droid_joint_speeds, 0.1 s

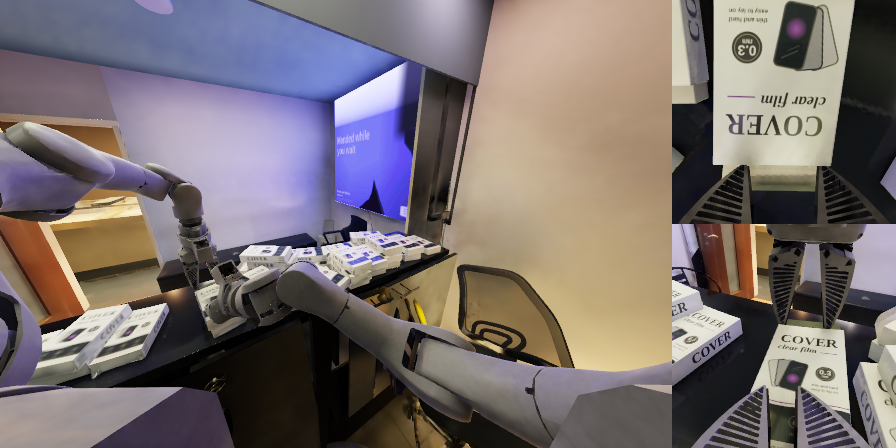R joints -46 7 -61 -100 56 -57 -37, 223 390 83, 50 71 -50, 82 -58 0, 22. L joints -36 43 157 -47 -16 -52 -56, 339 496 70, 9 9 -99, -74 68 -1, 54. Base. Camera -237 24 481, 95 1 -31, 0 -100 -1

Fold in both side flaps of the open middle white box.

[0.00, 0.00, 0.00, 0.00, 0.00, 0.00, 0.00, 0.82, 0.00, 0.00, 0.00, 0.00, 0.00, 0.00, 0.00, 0.57, 0.000, 0.000, 0.00]
